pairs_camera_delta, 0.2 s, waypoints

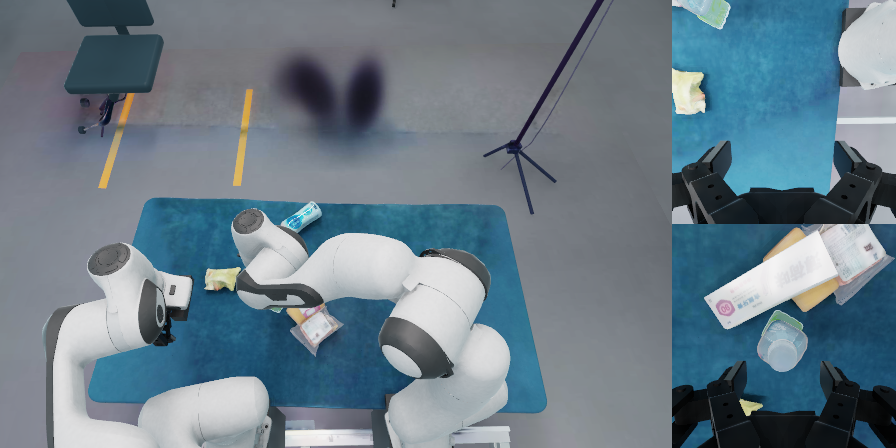R -192 161 1151, -1 51 86, 6 86 -51, 62. L -382 226 961, -1 51 86, 1 86 -51, 85. Camera 1265, 1 -50 -87

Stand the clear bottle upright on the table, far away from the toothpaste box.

R: position x=+0 y=+11 z=+21 rotation rx=+0.4 ry=+0.0 rz=+0.1 grip=+1 | L: position x=+0 y=+0 z=+0
